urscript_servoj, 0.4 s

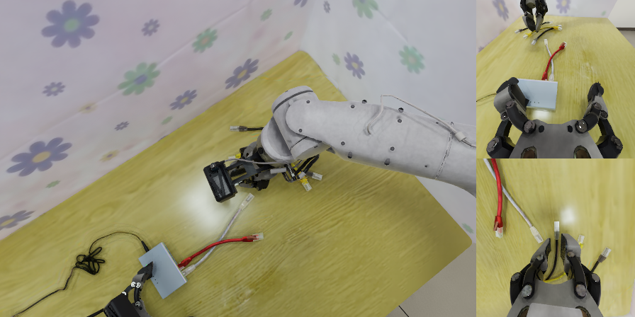R joints -25 -48 13 -73 -36 -41 43, 480 -171 44, 11 44 -89, 97 -25 0, 18. L joints 38 -56 -2 -55 70 -40 48, 386 72 50, 4 -97 -23, -100 -4 1, 120. Camera 364 -76 758, 21 -16 -96, -63 -78 -1
servoj([-0.4324, -0.8315, 0.2233, -1.2727, -0.6340, -0.7209, 0.7467]) # right
rq_move(217) # right
servoj([0.6697, -0.9819, -0.0363, -0.9551, 1.2260, -0.6958, 0.8450]) # left
rq_move(1) # left

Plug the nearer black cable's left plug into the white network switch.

servoj([-0.4464, -0.8389, 0.2242, -1.2478, -0.6592, -0.7201, 0.7184]) # right
rq_move(216) # right
servoj([0.6779, -0.9806, -0.0227, -0.9489, 1.2341, -0.6965, 0.8187]) # left
rq_move(0) # left
